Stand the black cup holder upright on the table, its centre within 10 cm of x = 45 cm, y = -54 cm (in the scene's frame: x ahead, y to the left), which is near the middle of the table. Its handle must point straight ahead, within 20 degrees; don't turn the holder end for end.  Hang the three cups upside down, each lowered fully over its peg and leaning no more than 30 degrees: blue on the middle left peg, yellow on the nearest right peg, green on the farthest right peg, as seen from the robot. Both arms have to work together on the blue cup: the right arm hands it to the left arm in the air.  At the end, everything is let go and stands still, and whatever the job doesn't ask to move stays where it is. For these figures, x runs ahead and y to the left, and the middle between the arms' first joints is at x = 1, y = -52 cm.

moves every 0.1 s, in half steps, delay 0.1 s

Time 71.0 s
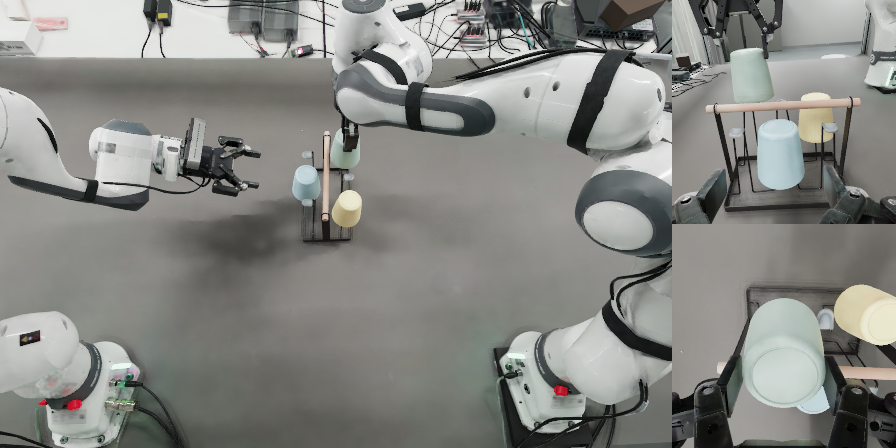C566 R514698393497600498505498400059e602606314 L463712378595531502502500400079e368599308

R514494514504504494490
R508498506
hold
hold
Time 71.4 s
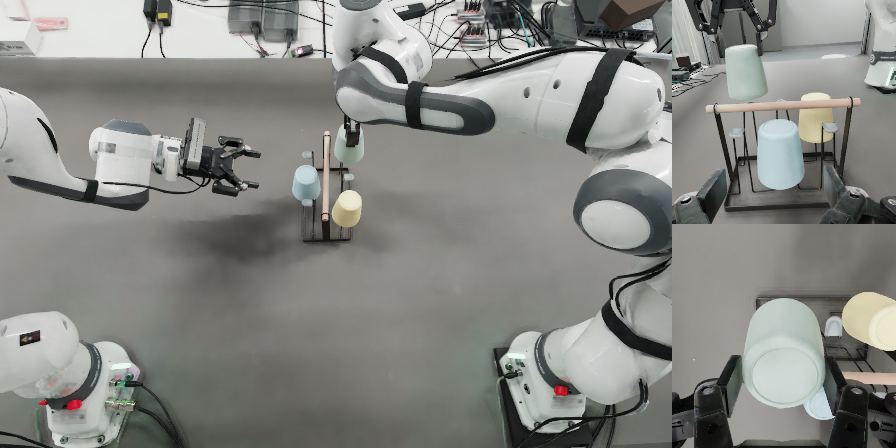C566 R515697395500600500503500400059e602607314 L463712378595531502502500400079e368599308

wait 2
R500510502
R500520504
R500542504
R500560504
R498574504
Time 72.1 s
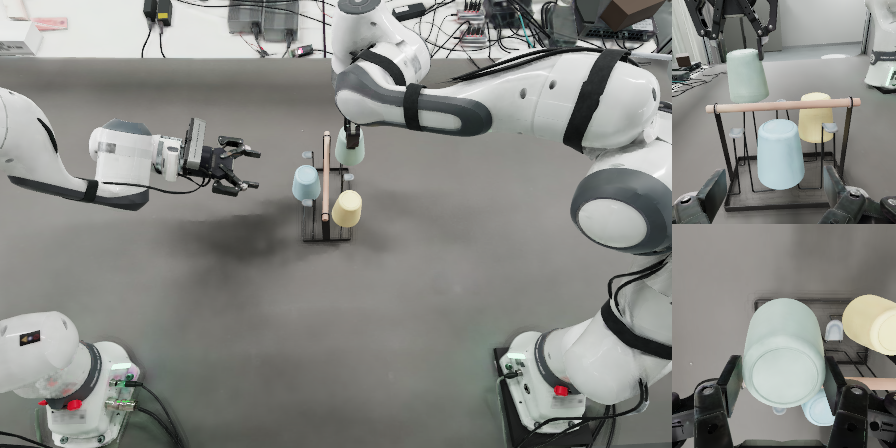C566 R515701395501600499503499400059e601608316 L463712378595531502502500400079e368599308

R500584502
R502580500
R506570500
R508556500
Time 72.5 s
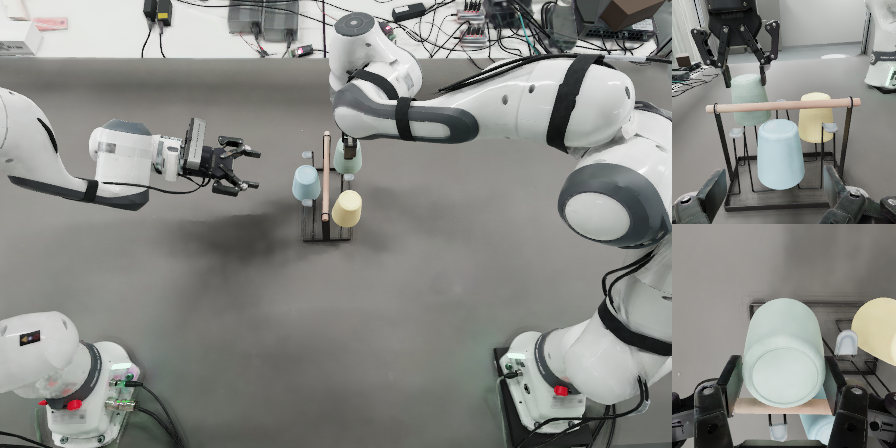C566 R514713395501600498503498400059e600611318 L463712378595531502502500400079e368599308

R508534502
R508528502
R508524504
R510526504
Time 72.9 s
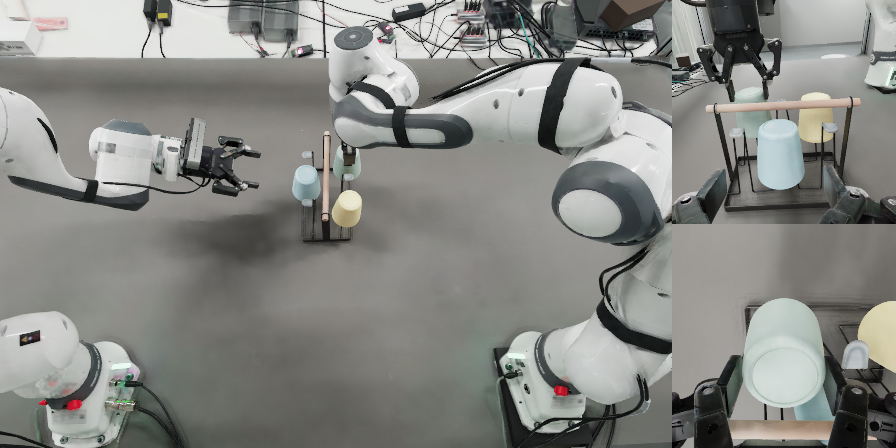C566 R514718394501600498503498400059e599612320 L463712378595531502502500400079e368599308

R510526504
R510528504
R508522504
R508522502
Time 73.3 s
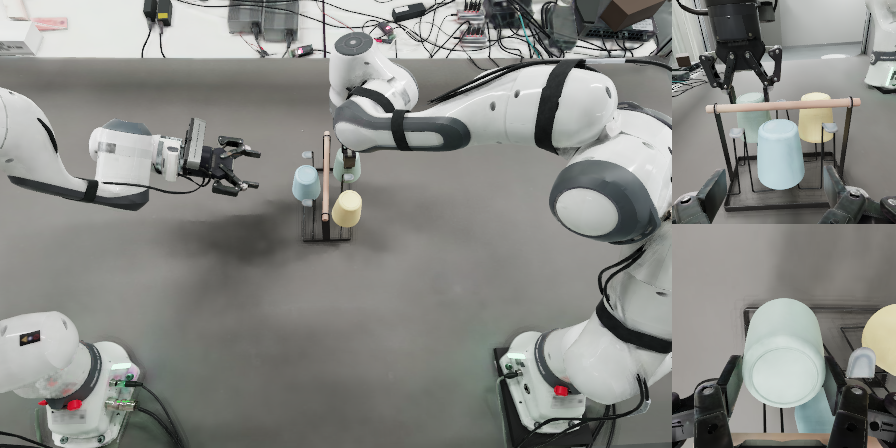C566 R515721394501600498503498400059e599613320 L463712378595531502502500400079e368599308

R508522504
R508516504
R508512504
R508508504
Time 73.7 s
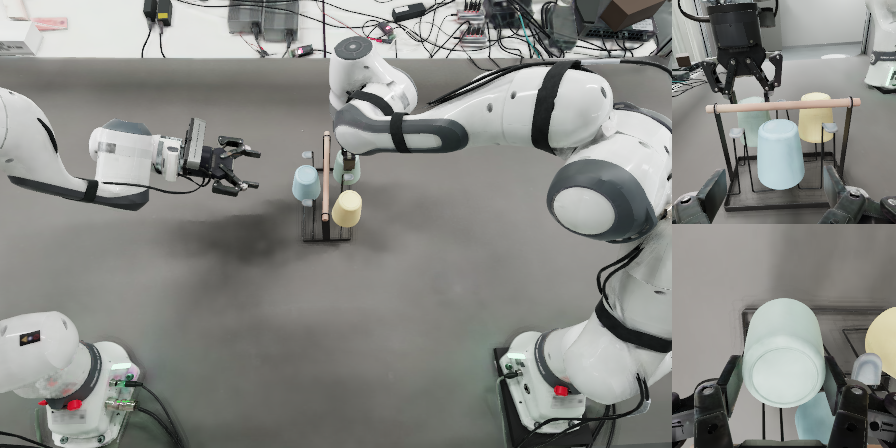C566 R515723394501600498503498400059e598614321 L463712378595531502502500400079e368599308

R508506504
R508506504
R510504500
R512504496
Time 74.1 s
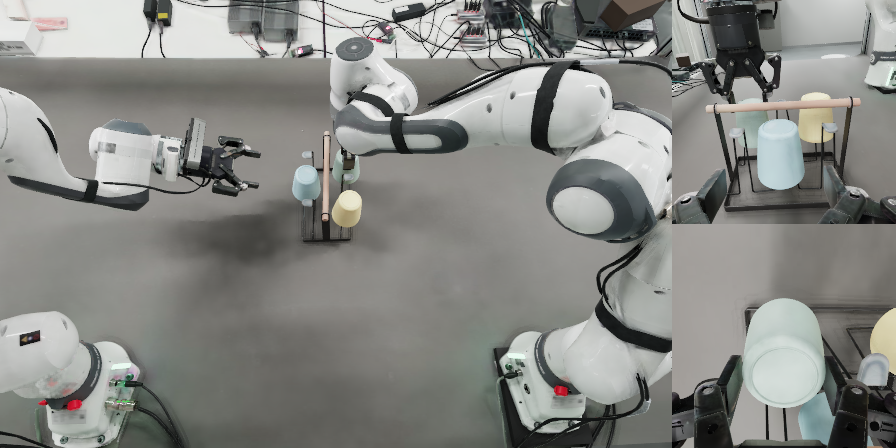C566 R514723395499600499503499400059e599614321 L463712378595531502502500400079e368599308

R512504494
R512504494
R512504494500500496514
R510504494498500496512
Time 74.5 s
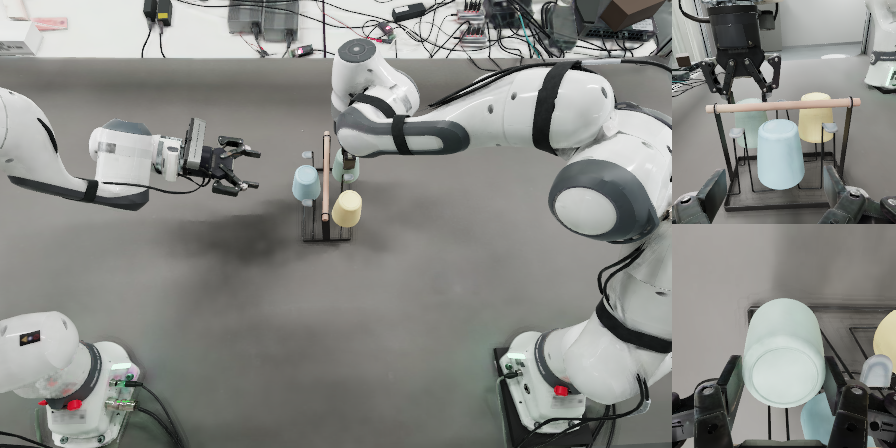C566 R515723396499600500503500400059e599613320 L463712378595531502502500400079e368599308

R508504492498500498512
R504502494498500498506
R494490498
R488484502
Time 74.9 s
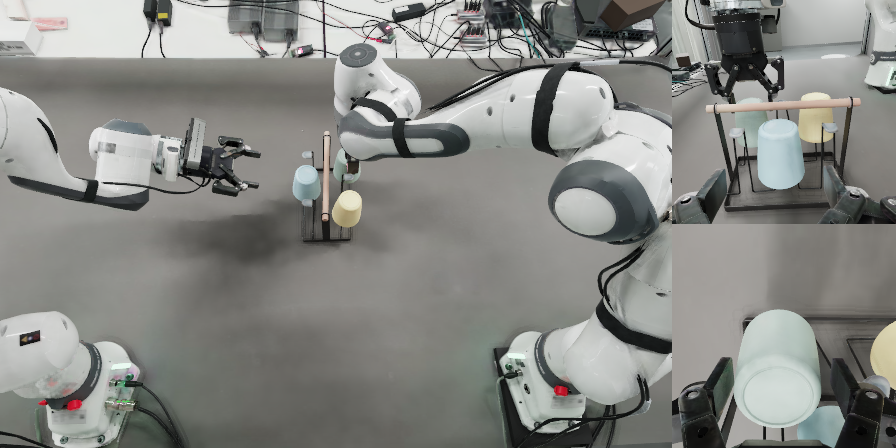C566 R517725394501600499503499400070e599613320 L463712378595531502502500400079e368599308

R488484502
R490486502
R492492502
R494496502
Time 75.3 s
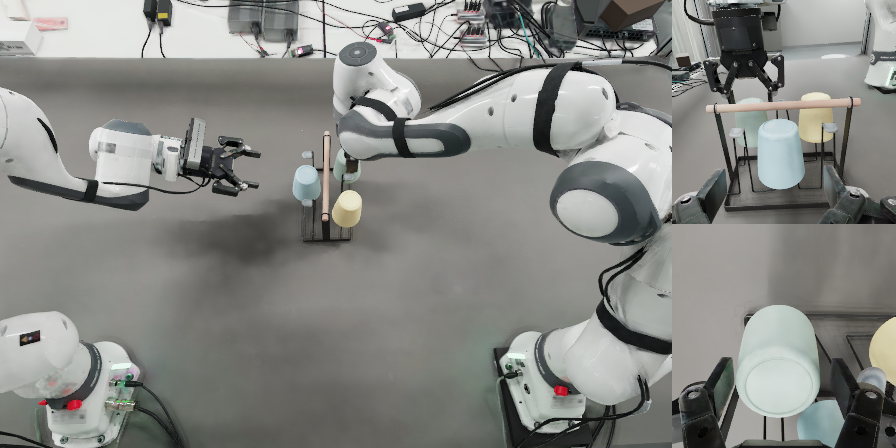C566 R516723394500600500503500400070e599612319 L463712378595531502502500400079e368599308

hold
R502490500
R504480500
R514448500
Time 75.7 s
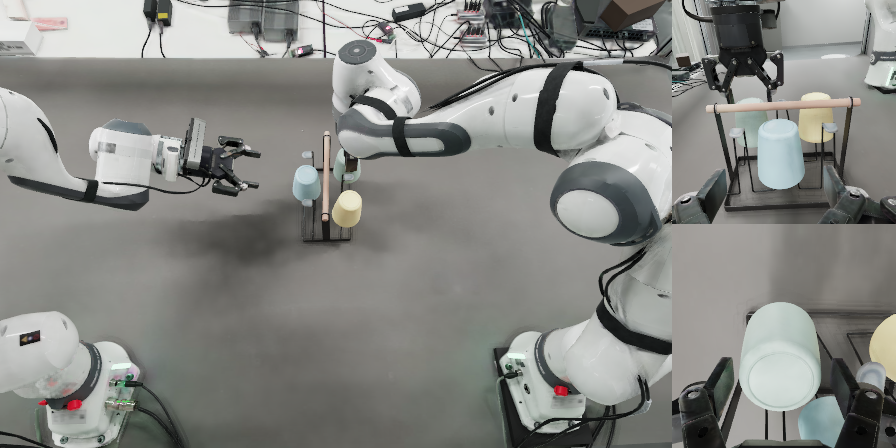C566 R516722395501600500503500400070e599611319 L463712378595531502502500400079e368599308

R522418499
R552394497
R580384496
R596394492496498504500
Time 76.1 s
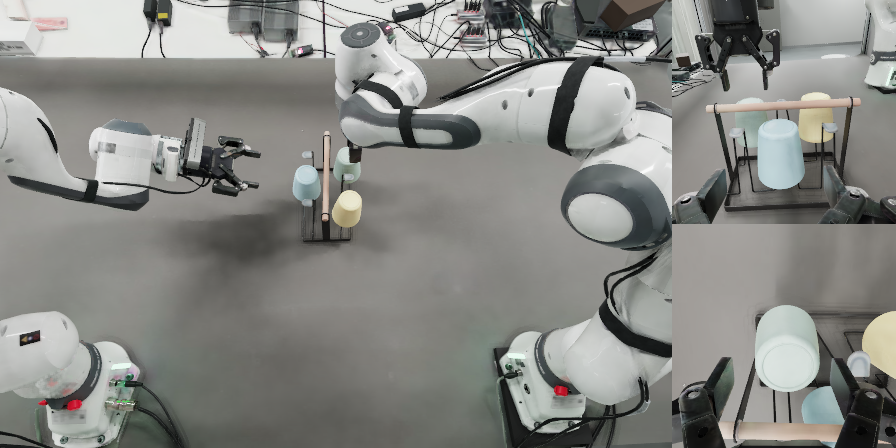C566 R520709397502600502501502400070e602607315 L463712378595531502502500400079e368599308

R604410487496496504500
R585442480494496504500
R563466475494494504500
R535490475494494504500
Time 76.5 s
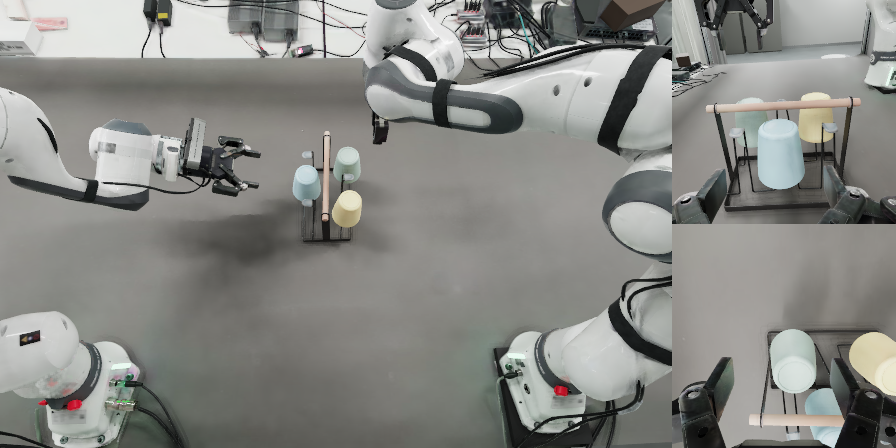C566 R533695398502600502500502400070e609601309 L463712378595531502502500400079e368599308

R519504478494494504500
R508510480494494504500
R506508484496494506500
R504506486496494506500
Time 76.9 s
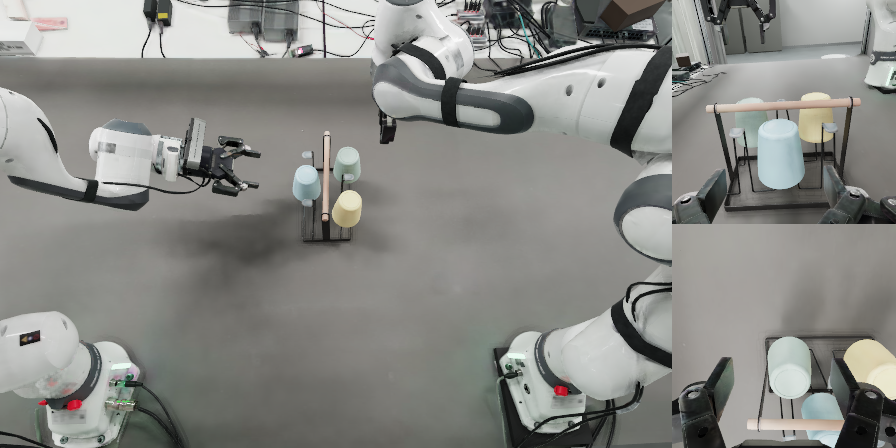C566 R535695397503600501500501400070e610600307 L463712378595531502502500400079e368599308

R504506486496494506500
R504504490498494504500
R504500494
R500500498
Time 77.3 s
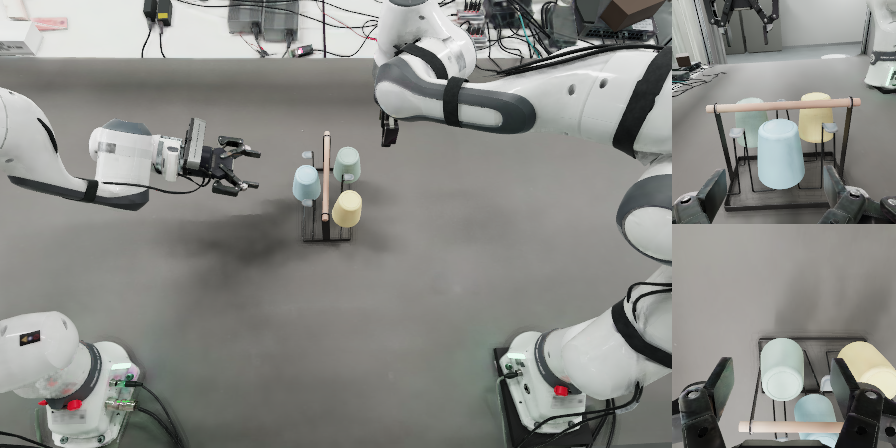C566 R536696395501600499502499400070e611599307 L463712378595531502502500400079e368599308

hold
hold
hold
hold
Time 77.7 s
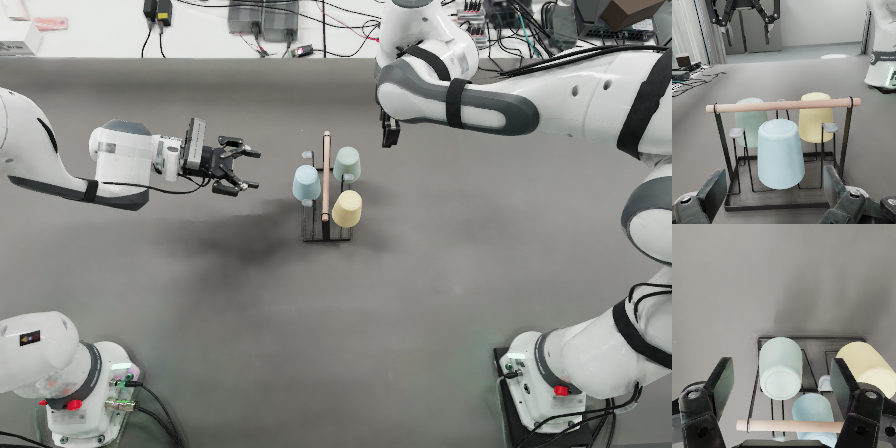C566 R536696395501600500503500400070e611599306 L463712378595531502502500400079e368599308

hold
hold
hold
hold
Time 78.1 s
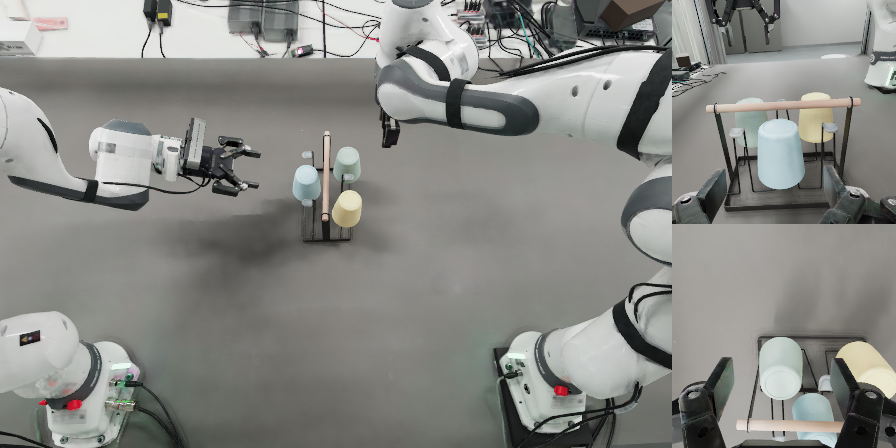C566 R536696395500600500503500400070e611599306 L463712378595531502502500400079e368599308

hold
hold
hold
hold
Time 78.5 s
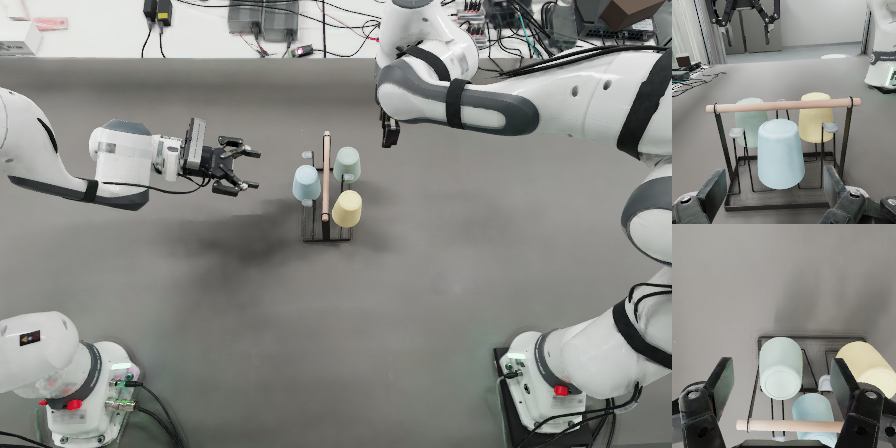C566 R536696395500600500503500400070e611599306 L463712378595531502502500400079e368599308

hold
hold
hold
hold
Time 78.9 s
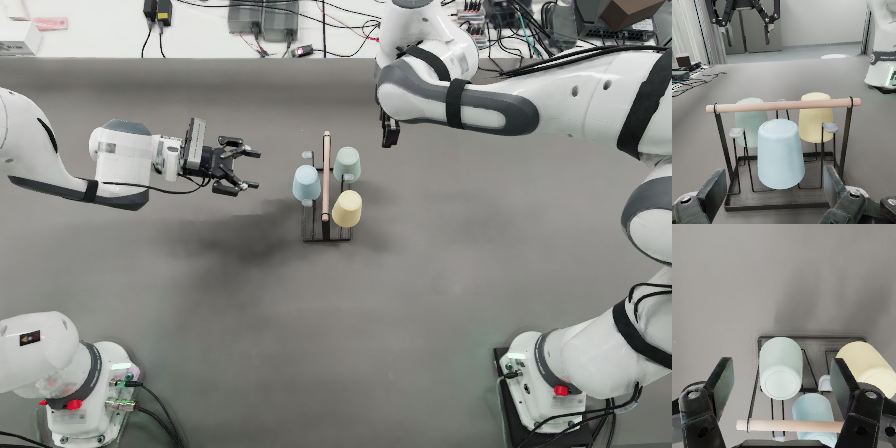C566 R536696395500600500503500400070e611599306 L463712378595531502502500400079e368599308

done
